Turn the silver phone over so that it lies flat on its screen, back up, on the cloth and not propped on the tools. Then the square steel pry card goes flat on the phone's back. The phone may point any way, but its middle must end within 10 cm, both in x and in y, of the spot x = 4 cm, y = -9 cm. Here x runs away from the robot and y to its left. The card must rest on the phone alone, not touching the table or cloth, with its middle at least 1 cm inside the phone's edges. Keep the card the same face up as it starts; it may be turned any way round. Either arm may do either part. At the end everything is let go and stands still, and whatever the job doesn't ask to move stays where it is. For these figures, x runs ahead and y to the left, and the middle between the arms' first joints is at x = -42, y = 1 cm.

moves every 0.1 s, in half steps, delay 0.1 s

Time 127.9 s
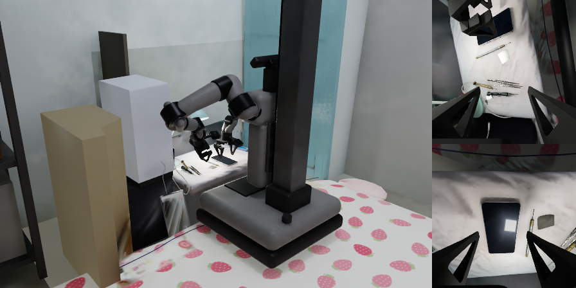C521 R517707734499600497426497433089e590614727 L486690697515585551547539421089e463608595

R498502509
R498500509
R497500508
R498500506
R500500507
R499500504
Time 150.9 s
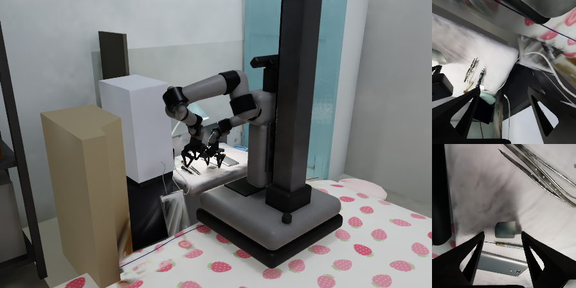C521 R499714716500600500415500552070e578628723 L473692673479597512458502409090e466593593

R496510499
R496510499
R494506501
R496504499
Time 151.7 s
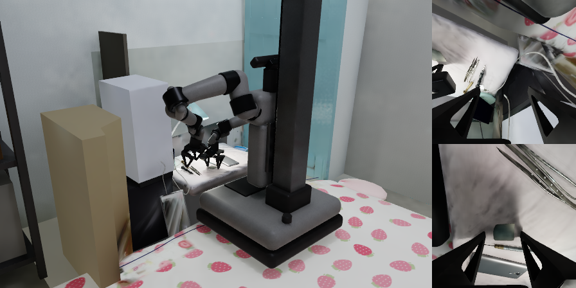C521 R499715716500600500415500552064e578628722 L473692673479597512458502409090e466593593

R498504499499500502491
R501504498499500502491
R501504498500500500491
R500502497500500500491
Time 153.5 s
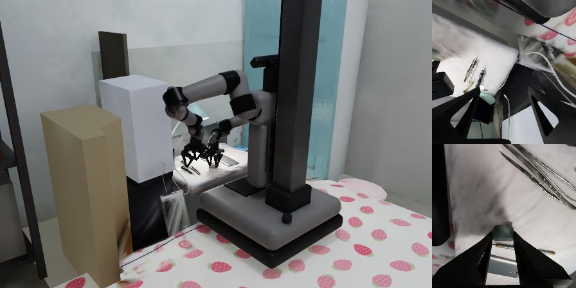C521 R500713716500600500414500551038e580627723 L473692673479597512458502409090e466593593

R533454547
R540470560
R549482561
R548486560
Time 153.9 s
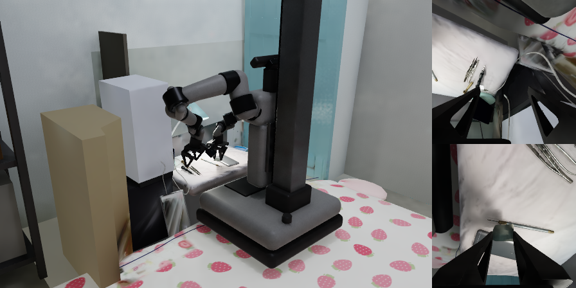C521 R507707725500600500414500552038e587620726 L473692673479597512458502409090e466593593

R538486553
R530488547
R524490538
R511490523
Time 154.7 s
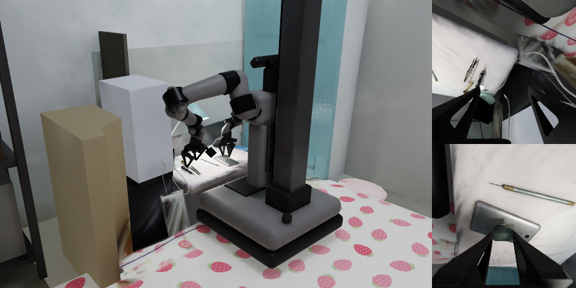C521 R517708737501600500415501552038e595616726 L473692673479597512458502409090e466593593

R495508504
R492502504
R492502504
R492502504
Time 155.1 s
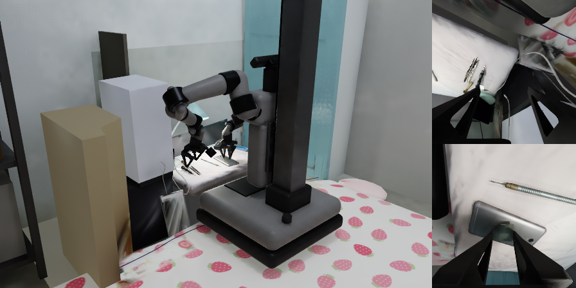C521 R518710737501600500415501552038e595618726 L473692673479597512458502409090e466593593

R492504504
R493504502
R493500502
R493498502
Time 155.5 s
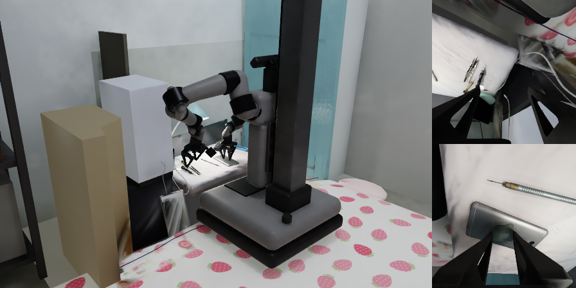C521 R518712737501600500415501552038e595619726 L473692673479597512458502409090e466593593

R492496504
R492494504
R492494504
R492494504
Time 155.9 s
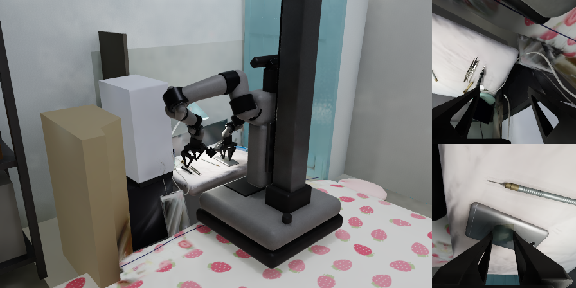C521 R518713737501600500415501552038e595619726 L473692673479597511458502409090e466593593

R495494504
R496496502
hold
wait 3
R500498500500500500518
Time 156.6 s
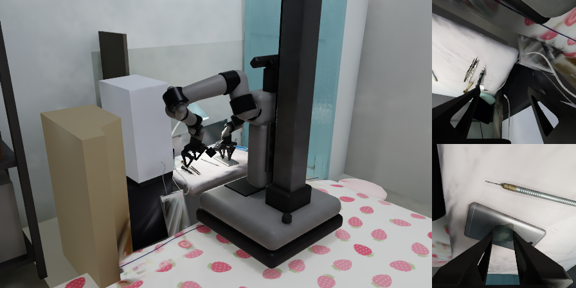C521 R517712737500600500415500552038e595619726 L473692673479597511458502409090e466593593

R500498500500500500518
R500496500500500500511
R500494500
R503476500
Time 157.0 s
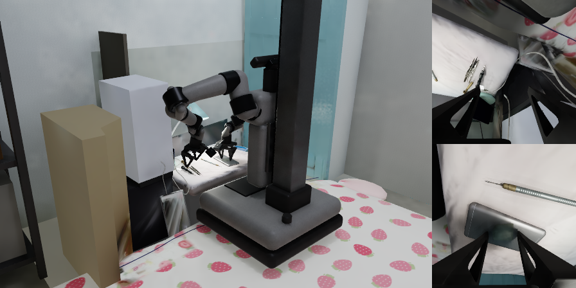C521 R517712737500600500415500552054e595619726 L473692673479597511458502409090e466593593

R504460498
R534446511500500500536
R567444527498502499536
R580456539500504497522
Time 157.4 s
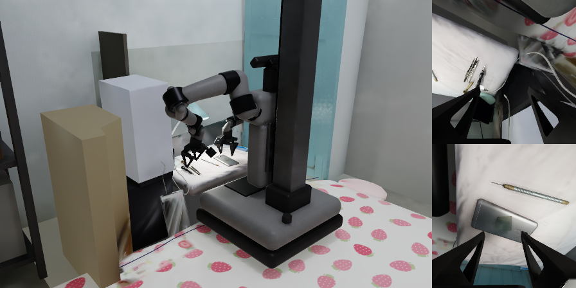C521 R519704738498600500413499550077e599613726 L473692673479597511458502409090e466593593

R573464536
R563468526
R560468527
R562468531
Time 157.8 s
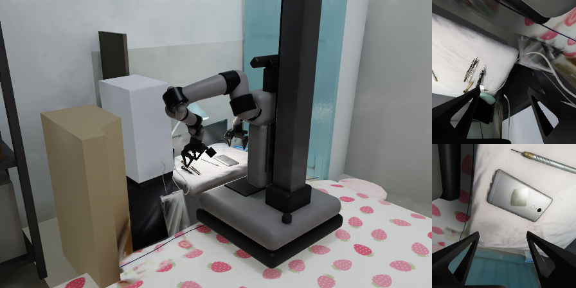C521 R533697745500600500414500551089e610603724 L473692673479597511458502409090e466593593

R557470527
R535480516
R529484511
R527484507
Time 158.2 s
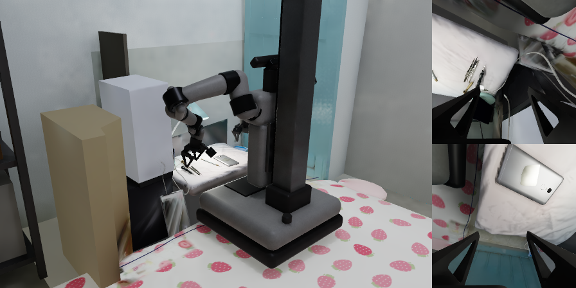C521 R543692750501600501414500552089e616597721 L473692673479597511458502409090e466593593

R527484510
R523484512
R517488507
R514490505
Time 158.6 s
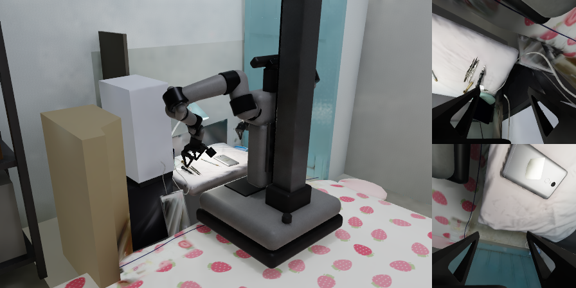C521 R548689752500600501414500551089e619594719 L473692673479597511458502409090e466593593

R510492503
R510494503
R508494503
R508494503
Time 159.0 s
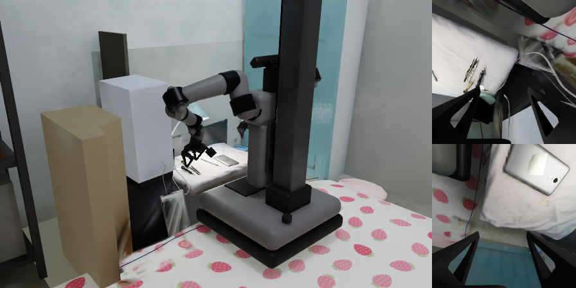C521 R550688753500600500414500551089e621593718 L473692673479597511458502409090e466593593

R508492503
R507494500
R503496500
hold
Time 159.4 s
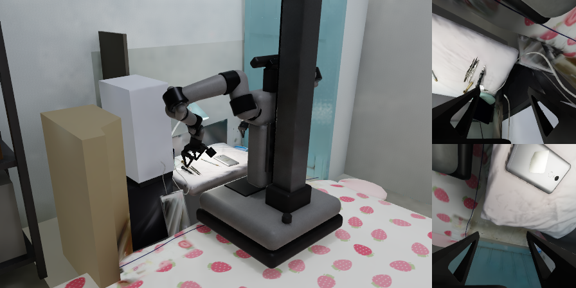C521 R551687754501600501414500551089e621592718 L473692673479597511458502409090e466593593

hold
hold
hold
hold
hold
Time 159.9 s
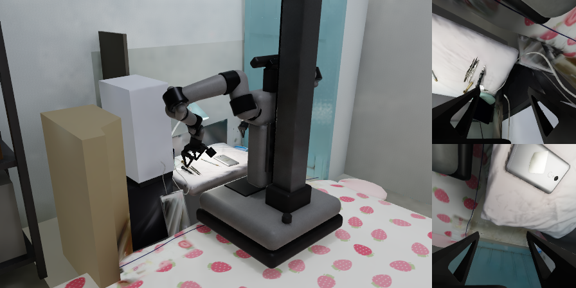C521 R551687754500600500414500552089e621592717 L473692673479597511458502409090e466593593

hold
hold
hold
hold
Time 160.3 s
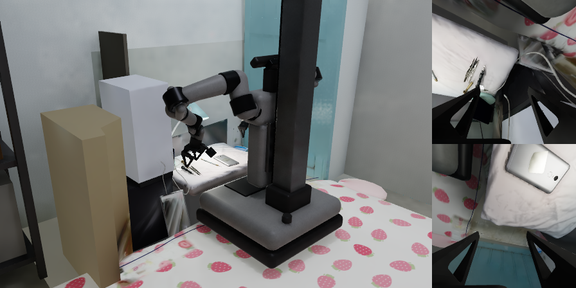C521 R551687754500600500414500552089e621592717 L473692673479597511458502409090e466593593

hold
hold
hold
hold
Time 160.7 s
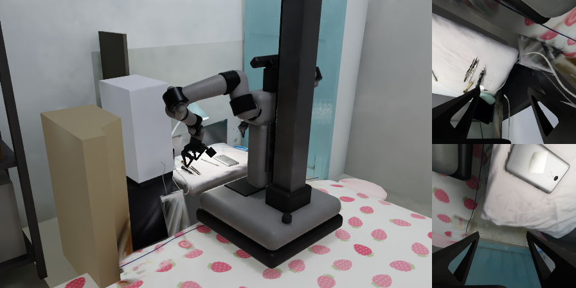C521 R551687754500600500414500552089e621592717 L473692673479597511458502409090e466593593

done
